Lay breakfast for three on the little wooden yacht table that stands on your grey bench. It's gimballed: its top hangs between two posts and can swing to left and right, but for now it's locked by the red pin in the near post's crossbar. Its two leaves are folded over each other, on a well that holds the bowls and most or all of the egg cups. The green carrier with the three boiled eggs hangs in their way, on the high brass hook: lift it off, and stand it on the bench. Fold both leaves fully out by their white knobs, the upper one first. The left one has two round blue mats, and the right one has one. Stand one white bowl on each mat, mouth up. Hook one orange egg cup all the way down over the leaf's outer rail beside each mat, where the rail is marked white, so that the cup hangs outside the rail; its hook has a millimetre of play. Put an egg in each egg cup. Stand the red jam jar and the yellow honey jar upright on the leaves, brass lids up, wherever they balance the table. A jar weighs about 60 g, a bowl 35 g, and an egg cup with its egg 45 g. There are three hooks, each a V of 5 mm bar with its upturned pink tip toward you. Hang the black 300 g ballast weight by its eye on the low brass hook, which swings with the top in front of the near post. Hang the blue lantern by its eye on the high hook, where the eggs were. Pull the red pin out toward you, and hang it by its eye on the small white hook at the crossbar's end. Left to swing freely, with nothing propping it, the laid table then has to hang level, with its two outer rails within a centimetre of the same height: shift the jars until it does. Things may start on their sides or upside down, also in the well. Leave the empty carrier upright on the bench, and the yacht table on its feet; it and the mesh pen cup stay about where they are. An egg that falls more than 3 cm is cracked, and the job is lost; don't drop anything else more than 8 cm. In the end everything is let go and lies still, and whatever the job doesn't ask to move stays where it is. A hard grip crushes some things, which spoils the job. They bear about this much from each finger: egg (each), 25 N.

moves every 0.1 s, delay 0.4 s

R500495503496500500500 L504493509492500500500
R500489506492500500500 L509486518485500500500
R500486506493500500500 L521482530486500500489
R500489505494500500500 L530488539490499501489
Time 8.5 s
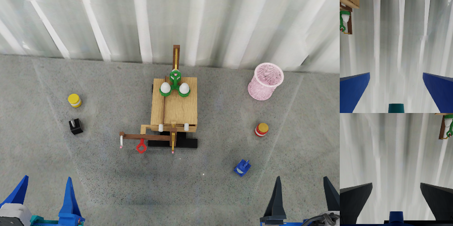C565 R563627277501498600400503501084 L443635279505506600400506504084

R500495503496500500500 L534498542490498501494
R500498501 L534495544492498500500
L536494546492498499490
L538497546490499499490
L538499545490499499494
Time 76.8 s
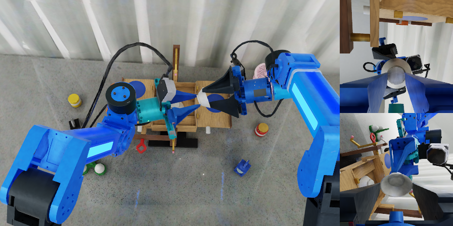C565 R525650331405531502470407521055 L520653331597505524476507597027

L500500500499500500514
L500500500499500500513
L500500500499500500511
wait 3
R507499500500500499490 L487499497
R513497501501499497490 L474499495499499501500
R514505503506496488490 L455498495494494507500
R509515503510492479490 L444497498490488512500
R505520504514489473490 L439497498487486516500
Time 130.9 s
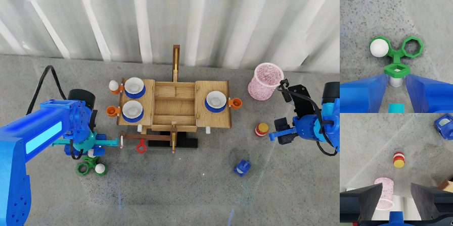C565 R578665318489590541403499475049 L446694308498600497400498500027

L514450517500500499500
L518461522500500500500
L521471528500499499500
L522495531
L520512530
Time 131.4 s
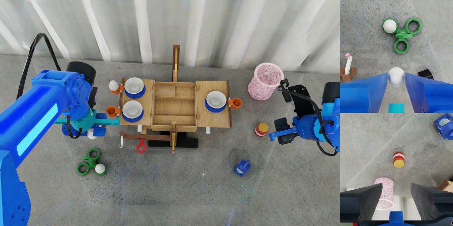C565 R578665318489590541403499475049 L450674317498600500400498501027

L514520518
L507517507
L502509503
L501507503
L500504502
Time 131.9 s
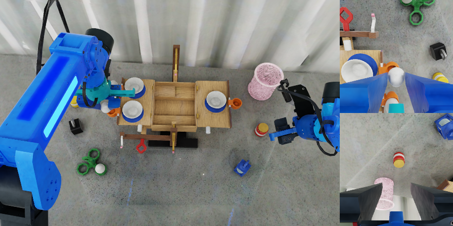C565 R578665318489590541403499475049 L459668331499600501400499500027

L500503500
L500503500
hold
hold
hold
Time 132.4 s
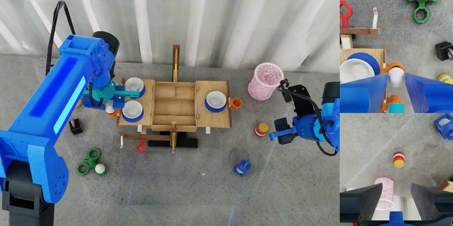C565 R578665318489590541403499475049 L460672333499600501400499500027

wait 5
L500499500501500500516
L500499500501500500516
L500499499500500500511
hold
hold
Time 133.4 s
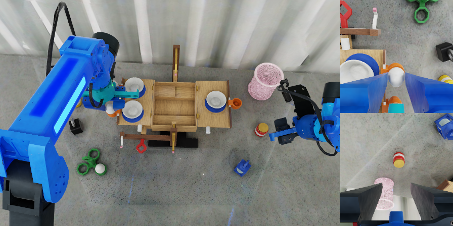C565 R578665318489590541403499475049 L460673333499600500400499500030

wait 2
L500491493502500500500
L499482487505500500500
L498492471514500500500
L497508456520501500500
L497517451524501500500
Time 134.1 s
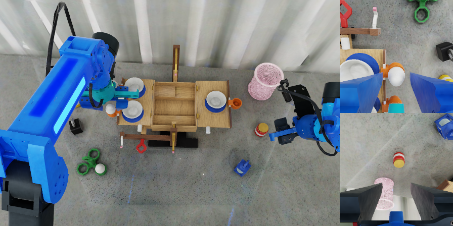C565 R578665318489590541403499475049 L460672332499600501400499500043

L497515457527500500500
L496515459529500500500
L495516458529500500500
L491526470532500500500
L488534482534499500500
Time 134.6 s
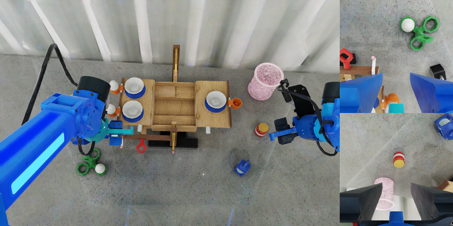C565 R578665318489590541403499475049 L458674309500598521400500501043

L489527502529499500500
L492514518523500499500
L497499522517501499500
L500494511509501500500
L501493505504501500500
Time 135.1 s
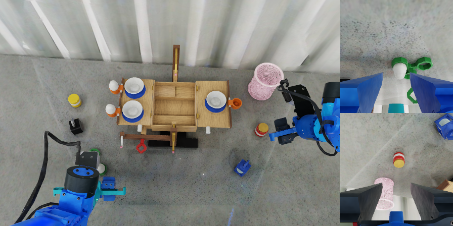C565 R578665318489590541403499475049 L453691288500582557400499501043

L500497501
hold
hold
hold
L500503505
